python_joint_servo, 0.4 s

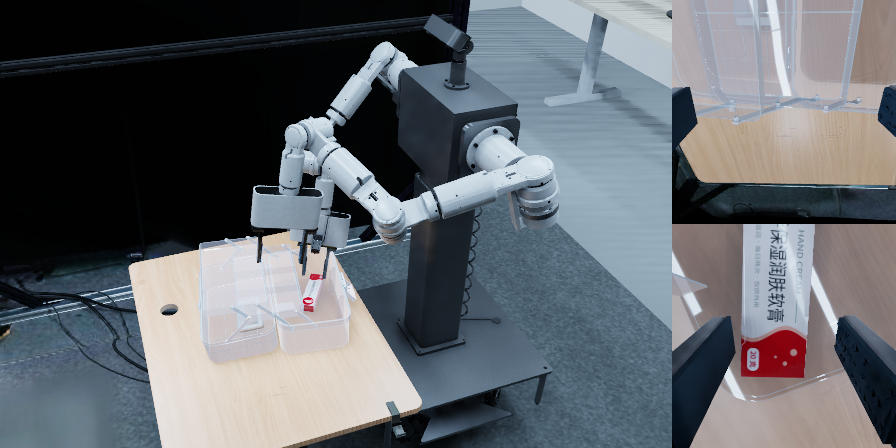R joints -44 101 38 -77 27 96 -5, 398 -3 54, 20 20 -96, 88 -47 8, 51. L joints -162 -101 151 -65 -48 108 37, 538 162 260, 18 5 -98, -97 16 -17, 94. Camera 869 1474 1279, -28 -78 -56, -94 34 0
right.servo_j([-0.773, 1.757, 0.668, -1.341, 0.480, 1.668, -0.085])
right.gripper.move(0.051)
left.servo_j([-2.834, -1.760, 2.632, -1.133, -0.834, 1.882, 0.650])
left.gripper.move(0.094)

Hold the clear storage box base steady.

right.servo_j([-0.779, 1.633, 0.747, -1.581, 0.653, 1.673, -0.163])
right.gripper.move(0.041)
